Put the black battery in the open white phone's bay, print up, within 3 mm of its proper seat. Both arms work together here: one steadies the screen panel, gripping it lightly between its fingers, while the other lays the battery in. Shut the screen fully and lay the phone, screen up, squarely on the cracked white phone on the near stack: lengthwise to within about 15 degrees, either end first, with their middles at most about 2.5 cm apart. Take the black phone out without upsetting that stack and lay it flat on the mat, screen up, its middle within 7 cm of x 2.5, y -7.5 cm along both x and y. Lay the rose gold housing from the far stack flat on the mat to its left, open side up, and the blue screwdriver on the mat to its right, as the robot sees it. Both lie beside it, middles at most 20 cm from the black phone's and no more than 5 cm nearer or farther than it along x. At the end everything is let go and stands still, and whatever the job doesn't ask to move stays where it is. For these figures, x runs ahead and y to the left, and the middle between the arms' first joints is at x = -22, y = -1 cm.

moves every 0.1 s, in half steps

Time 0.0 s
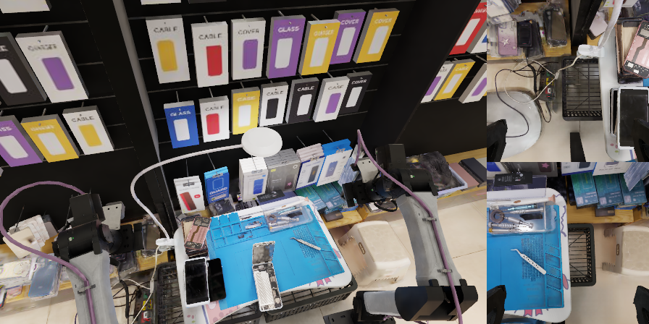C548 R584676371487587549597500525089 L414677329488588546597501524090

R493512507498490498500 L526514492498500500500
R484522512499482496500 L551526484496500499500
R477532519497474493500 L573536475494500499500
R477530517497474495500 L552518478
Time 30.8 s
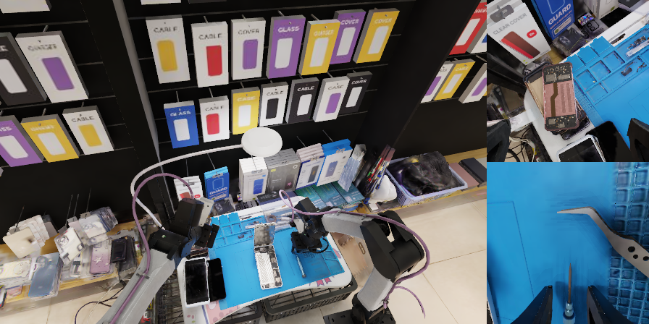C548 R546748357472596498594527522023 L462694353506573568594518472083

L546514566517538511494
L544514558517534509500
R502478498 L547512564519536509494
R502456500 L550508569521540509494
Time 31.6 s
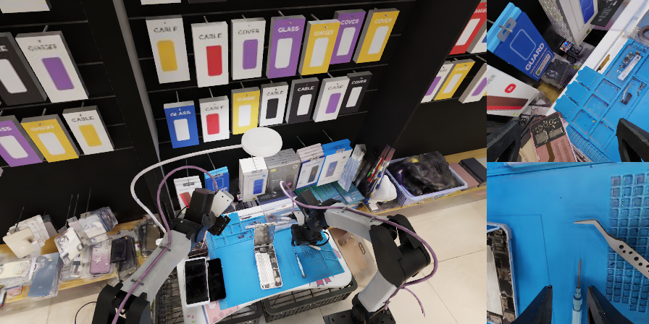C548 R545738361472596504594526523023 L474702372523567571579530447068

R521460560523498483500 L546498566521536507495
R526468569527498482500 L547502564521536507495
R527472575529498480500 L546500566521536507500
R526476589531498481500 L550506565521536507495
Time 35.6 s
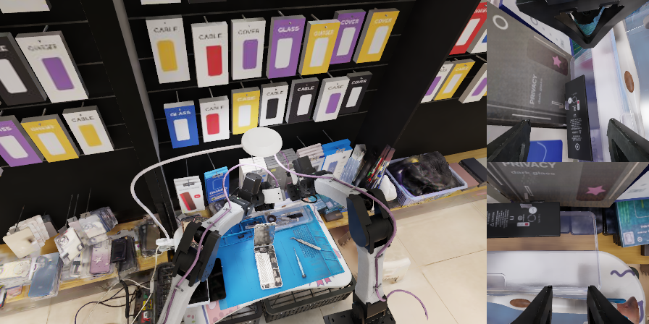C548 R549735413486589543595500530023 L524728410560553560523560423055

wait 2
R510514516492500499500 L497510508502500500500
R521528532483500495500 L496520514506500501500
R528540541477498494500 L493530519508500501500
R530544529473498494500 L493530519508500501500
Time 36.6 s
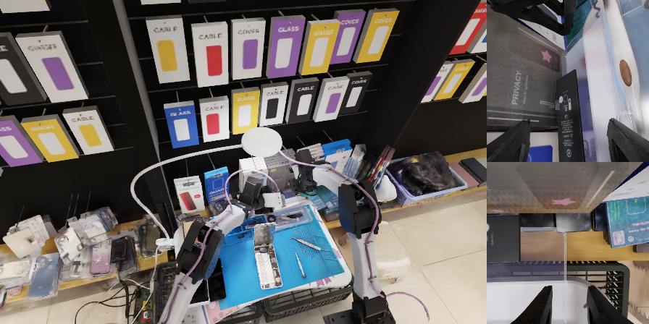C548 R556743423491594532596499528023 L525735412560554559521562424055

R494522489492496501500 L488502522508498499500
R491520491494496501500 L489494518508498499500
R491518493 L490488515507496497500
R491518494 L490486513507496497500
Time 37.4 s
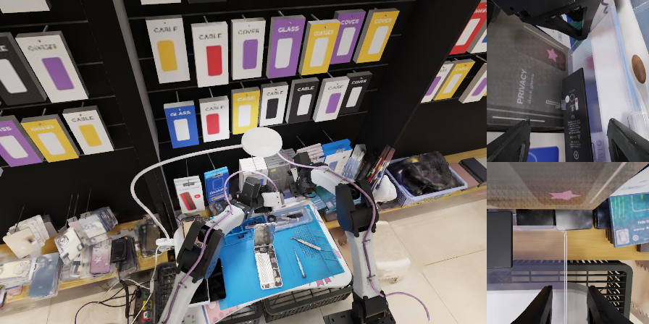C548 R555748423492595530596499529023 L524736414560551562521564426055

R493510491 L493498503
R493512491 L496500501
R494512489 L496502497
R496512489495498503494
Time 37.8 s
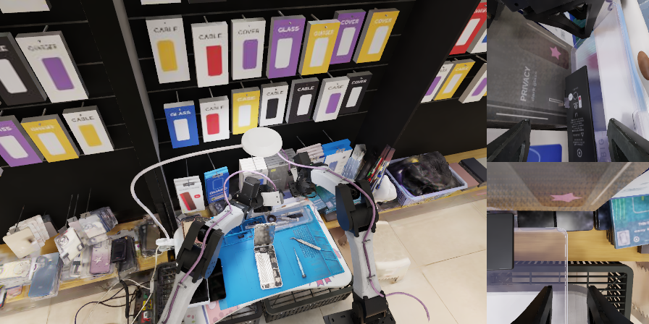C548 R555748423491595530596500529022 L524736415559551562522565427055

R498510489498498502494
R499506494498498502488 L500494500
R498502498500500500490 L502490502
R500498500500500500492 L502490500
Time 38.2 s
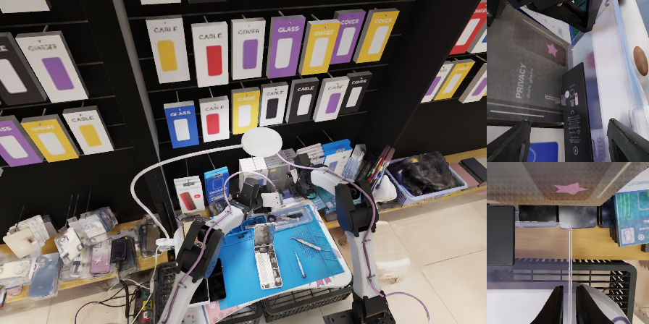C548 R555749422489595529595502530006 L523737414559551562522564427055

R500498500500500500495 L502490500
R504498501500502498496 L502490500
R504498501 L502492500
R504498501 L502492500
R506498501 L502490500
R506498501500502498504 L502492500
R504498501 L502492500
L502492500
L502492500
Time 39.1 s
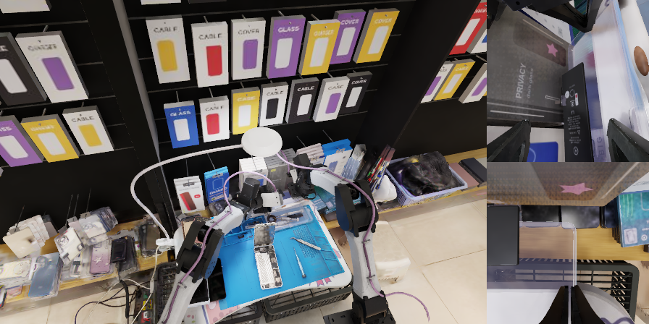C548 R554749422489595529595502530001 L523737414559551562522564427055

L502492500
L502492500
L502492500
L502492502
L502492502
L500492502
L502492502
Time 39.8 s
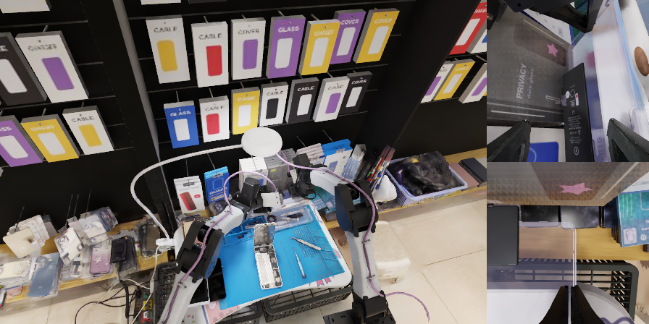C548 R554749422489595529595501530001 L523737414559551562522564427055

L502494500
hold
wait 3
R500494500506500503500 L496500501
R500492502512500504500 L493498503
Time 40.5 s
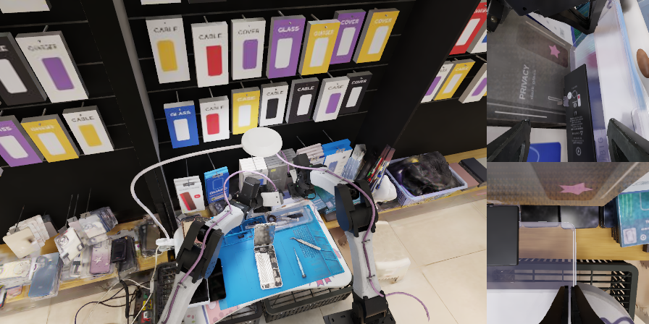C548 R554749422489595530595501530001 L523736415559551563522565427055

R500488502517500505500 L493498503
R499486504519500505500 L493500503
R499482504527500508500 L495500503
R499480506533500509500 L495500503
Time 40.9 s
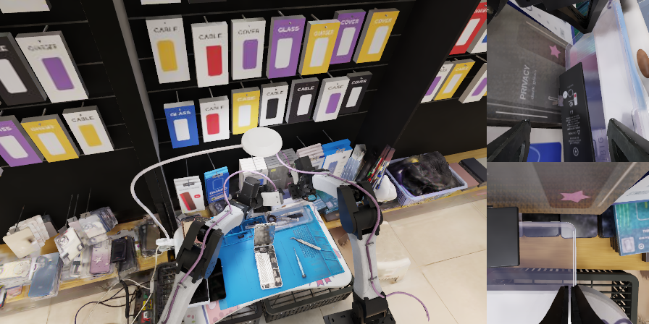C548 R554748423487591540595501530001 L523736415559551563522565427055

R499476506539500512500 L495500503
R496474510543498513500 L494502501
R494474509543498513500 L494502501
R494472509544498513500 L496504499
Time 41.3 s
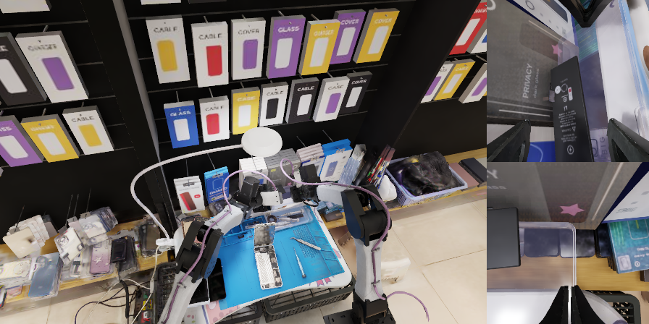C548 R554746423483581556596500530001 L523735415559551563522565427055

R495474507544498513500
R495474505544498513500 L503502496
R497472506544498513500 L503504496
R495474503544498513500 L503502496
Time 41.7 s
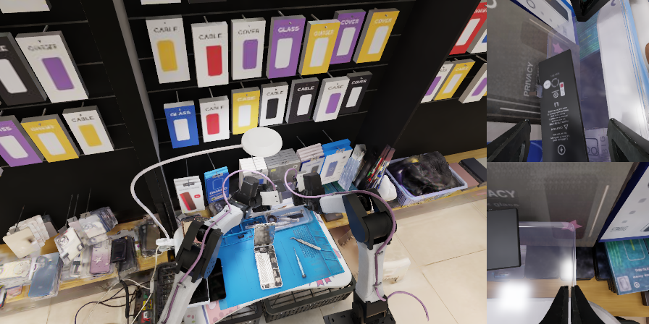C548 R554743423478566572596500529001 L523735415559551563522565427055

R495472503544498513500 L503502496
R498472502544498513500 L503504496
R498472502546498513500 L502502498
R496472501548496514500 L500502498
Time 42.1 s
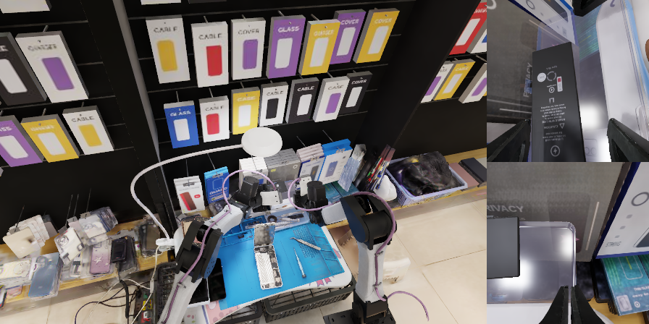C548 R555741422476550583596499529001 L523735415559551563522565427055

R493476503537496512500
R493480505525496508500
R493484505515496506500
R495484503512496504500 L500504498
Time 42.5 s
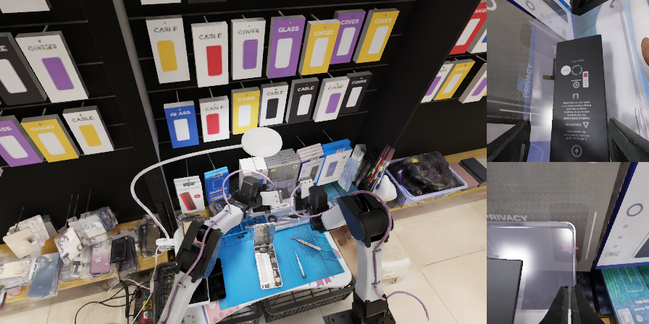C548 R555740422474542587596498529001 L523735415559551563522565427055

R495486503512496504500 L500504498
R495486503512496504500
R495486503510496504500 L498504500
R495488503508498503500 L500504500
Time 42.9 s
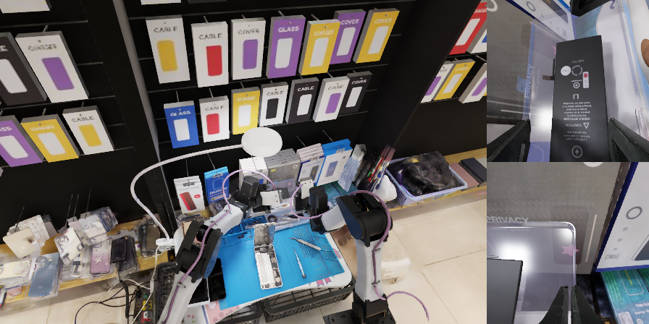C548 R554740422474540588596498529001 L523735415560550563522565427055

R497488504506498503500 L500506500
R497490504 L498506500
R497490504 L498506500
R497490504 L498508500
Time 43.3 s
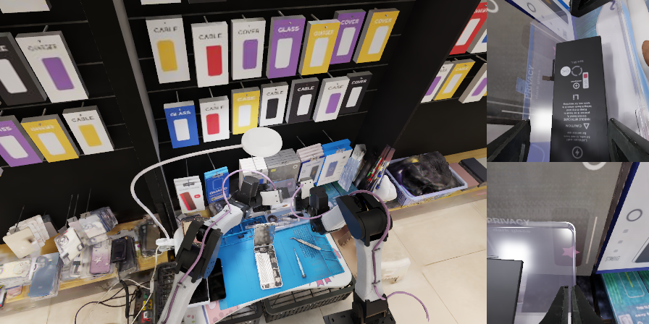C548 R554739422473539588595498530001 L523735415560550563522565427055

R497492504 L498508500
R498492502 L498508500
R498492502 L498508500
R497492504 L498508500
R498492502 L498508500
R498492502 L498506500
R498492502 L498506500
R498492502 L498506500
R498492502 L498506500
R498492502 L498508502490500496500
R498492502 L498512502481502493500
R498494502 L499514504473502490500
R498494502 L501514506468502485500
L501526504464504482500
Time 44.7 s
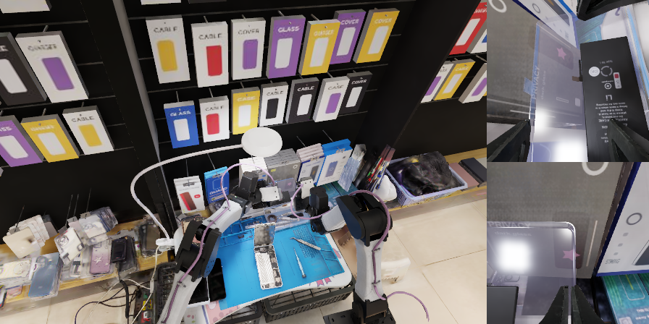C548 R554739423473538588595498530001 L523732417561552559524559423055

L503540496460506484500
L503546492456506483500
L506544491456506483500
L506536489466506486500
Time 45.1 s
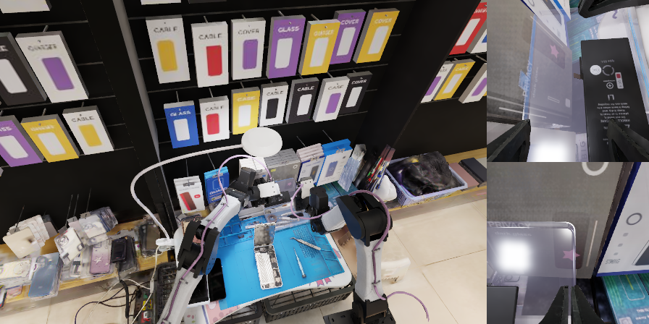C548 R554739423473538588595498530001 L522735418565557551527546415055

L506530487475504490500
L504530485481504493492
L506528489485504494492
L505524493489504494484
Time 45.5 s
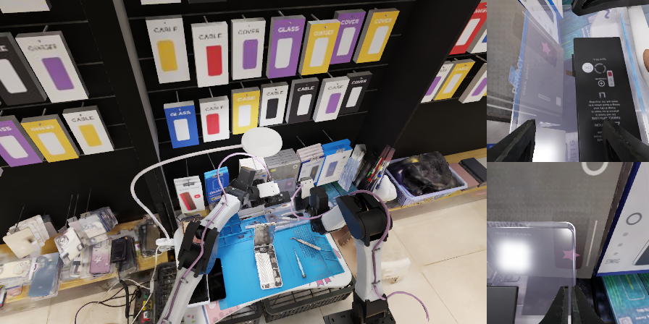C548 R554739423473538588595498530001 L522736417566559547527540412045

L507522497491502493484
L504518499493502495484
L500514500496500497484
L495512503498500500484
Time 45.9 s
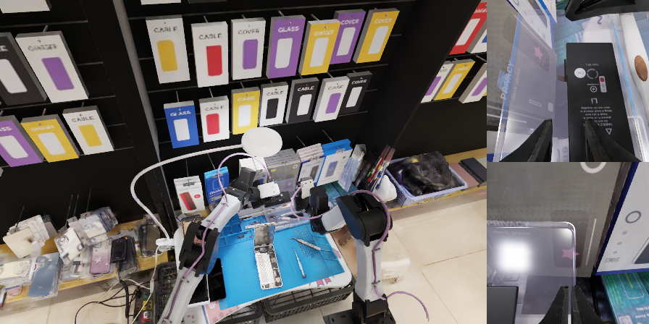C548 R554739422473538588595498530001 L524737416569558544526536411020

L493510503500498502485
L493508505500498502488
R500496502 L491508507500496502491
R498496502 L491506507
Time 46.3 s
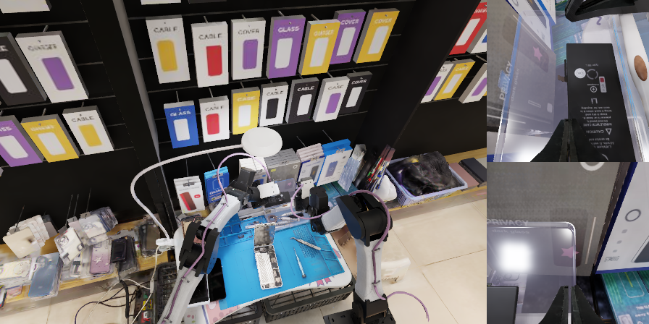C548 R555739422473539588596499529001 L524738416569558543526536410000

R498496502 L493508503
R498494502 L493508503
R500494502 L493508503
R498496502 L496506501
R498496502 L496506501
R498496502 L496506501
R498496502 L496506501
R498496502 L496506501
R498496502 L496506501
R500496502 L496506501
R498496502 L496506501
R498496502 L496506501
R498496502 L496506501
L496506501
L496506501
R500496502 L496506499
R500500502494500497500 L496508501504498501500
R499502504488500496500 L496510501506496499500
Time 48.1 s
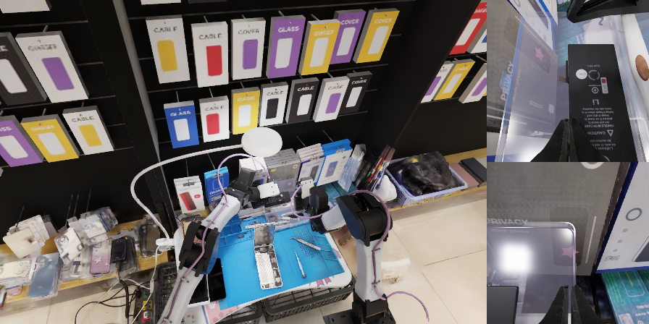C548 R555740423473540588596499530001 L524738417570556545527538411000

R500504502483500495500 L494512501508494499500
R500504500481500493500 L494510499506492499500
R500502498479500493500 L496508497506492499500
R500504498477500492500 L496510497506492499500
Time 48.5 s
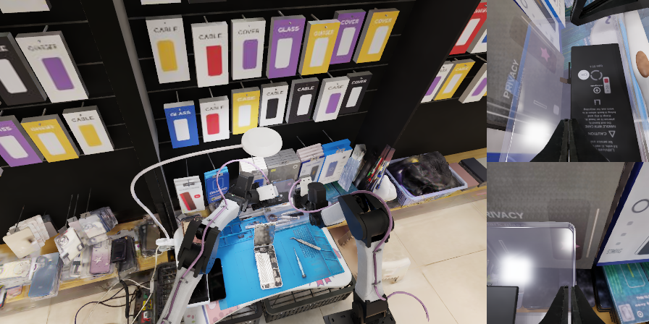C548 R554741424475549583595499530001 L524740418570551550530542415000

R503500496483500493500 L496506497504492501500
R503498494490500496500 L497502495499494504500
R505494495 L496500499495496505500
R505494495 L493498503495496505500
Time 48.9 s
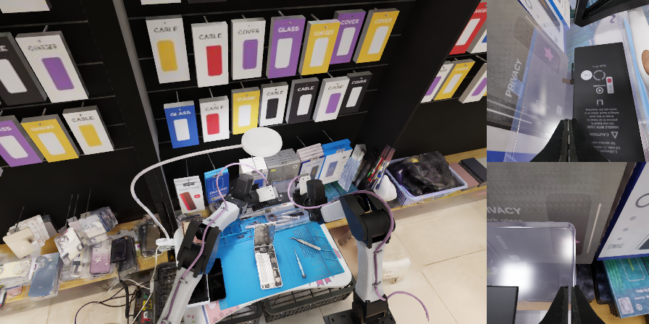C548 R554742424475554581595499530001 L523740418570548553532544416000

R503494494 L493498507495496505500
R501494494 L492498511493498503500
R505500495 L501498506494502501500
R505502497 L503498505494504501500
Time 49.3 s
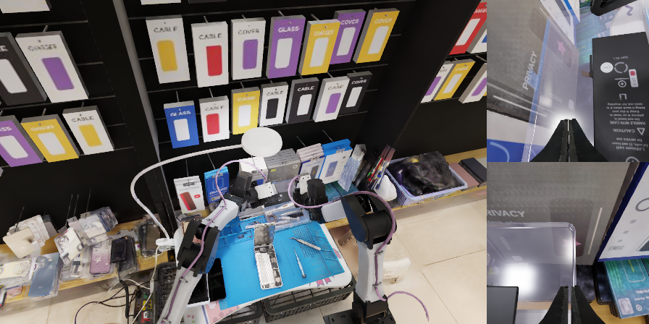C548 R554741424474554580595499531001 L521739421567549556535546418000

R505504497 L504498503492506501500
R505504497 L504498503492506501500
R505504497 L507500497494508499500
R504504499 L507500493496508499500
